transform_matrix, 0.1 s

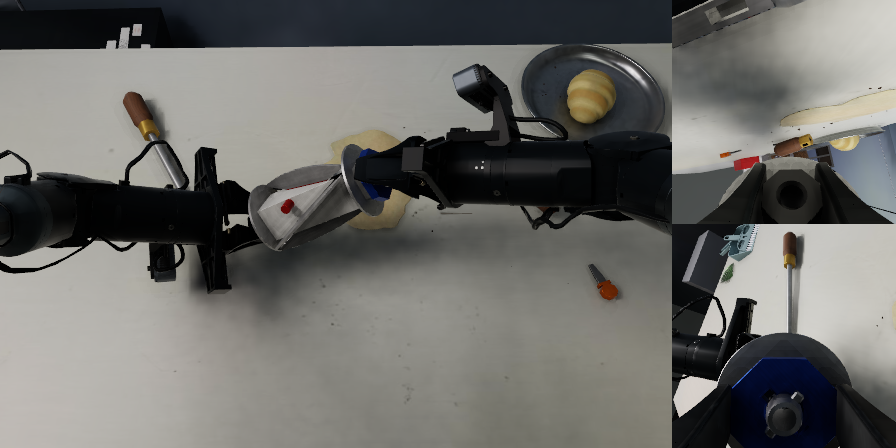R 398 -30 159, 31 84 -44, 34 -53 -78, 52. L 397 96 61, 23 -82 -53, 97 15 19, 26. Camera 66 22 640, 49 -1 -87, -1 -100 0
right matrix: 0.886 0.342 0.313 0.398 -0.094 -0.529 0.843 -0.030 0.454 -0.777 -0.437 0.159; gripper: 0.052
left matrix: 0.079 0.971 0.227 0.397 0.554 0.146 -0.819 0.096 -0.828 0.190 -0.527 0.061; gripper: 0.026

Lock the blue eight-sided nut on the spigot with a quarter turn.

right matrix: 0.831 0.475 0.291 0.398 -0.022 -0.493 0.870 -0.032 0.556 -0.729 -0.399 0.162; gripper: 0.010
left matrix: 0.082 0.974 0.212 0.396 0.539 0.136 -0.831 0.095 -0.838 0.183 -0.514 0.063; gripper: 0.000
